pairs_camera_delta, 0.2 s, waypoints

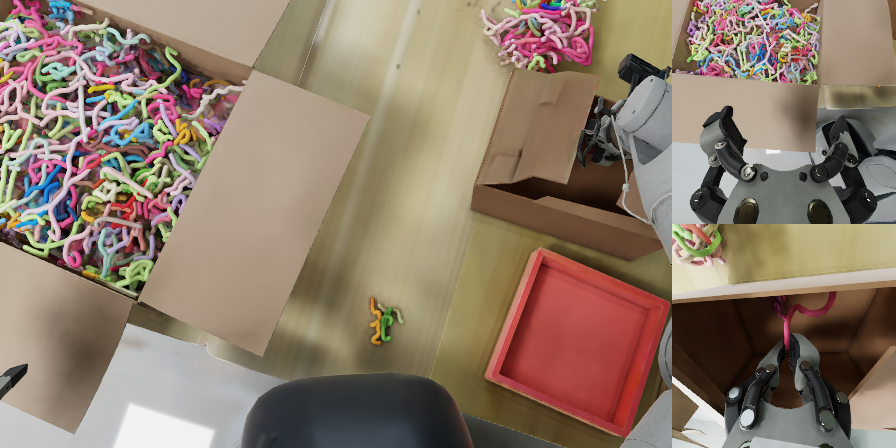R 426 -130 1186, -2 2 100, 88 48 1, 5. L -452 155 917, 27 -60 75, 94 32 -9, 121. Camera 1259, 0 -22 -98

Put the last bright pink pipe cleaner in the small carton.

R: position x=-11 y=+4 z=+37 rotation rx=+2.0 ry=-6.0 rz=+1.8 grip=+20
